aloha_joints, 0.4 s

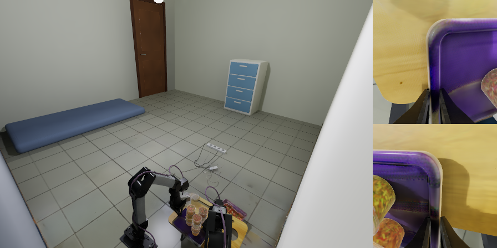R joints 22 94 51 -44 -16 27, 234 -87 45, -5 27 -96, -8 -96 -27, 10. L joints -13 94 53 -49 16 -10, 244 124 51, -7 -26 -96, -5 -96 27, 10. Camera -334 -338 1061, 73 52 -44, 58 -82 0
[-0.235, 1.649, 0.929, -0.859, 0.281, -0.172, 0.11, 0.384, 1.637, 0.882, -0.760, -0.271, 0.467, 0.11]

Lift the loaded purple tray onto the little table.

[-0.341, 1.801, 1.130, -0.820, 0.262, -0.321, 0.00, 0.164, 1.730, 1.031, -0.814, -0.318, 0.209, 0.00]
